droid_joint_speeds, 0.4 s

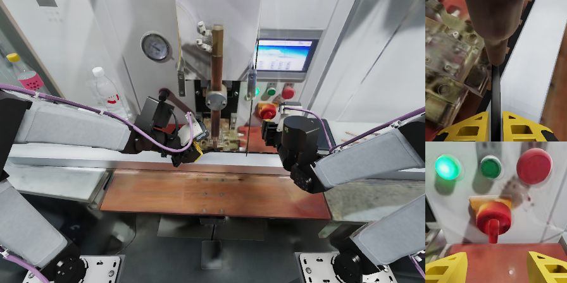R joints 27 90 22 53 29 7, 374 -209 131, 97 -5 -22, -5 -100 0, 44. L joints -32 97 47 2 27 27, 306 34 74, 27 -70 -66, -93 -36 -1, 6. Camera -84 -2 561, 67 -1 -75, -1 -100 0

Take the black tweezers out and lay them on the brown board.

[0.00, 0.00, 0.00, 0.00, 0.00, 0.00, 0.53, 0.05, -0.10, -0.01, -0.11, 0.04, 0.04, 1.00]
